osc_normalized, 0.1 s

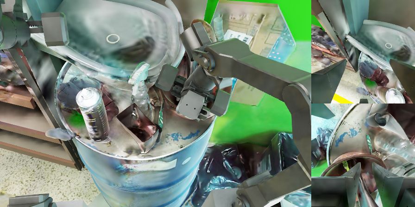R 291 -111 135, 26 20 -94, 37 88 29, 22. L 356 236 330, 77 2 -64, 3 -100 0, 86. Camera -119 10 717, 57 -6 -82, -8 -100 2

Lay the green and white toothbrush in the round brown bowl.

[-0.032, 0.098, -0.046, 0.080, -0.055, -0.033, 0.48, 0.000, 0.000, 0.000, 0.000, 0.000, 0.000, -1.00]
